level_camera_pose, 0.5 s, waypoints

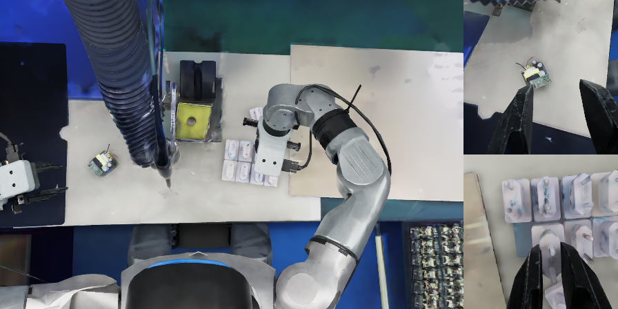R 127 807 91, -6 93 -35, -98 1 21, 13. L -249 734 32, 74 65 19, 27 -1 -96, 34. Camera 857, 8 99 10, 100 -8 0
R532702273494593465402501521013 L438684258574565519527499404034

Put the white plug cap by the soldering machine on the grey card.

R532704274494594467402501521000
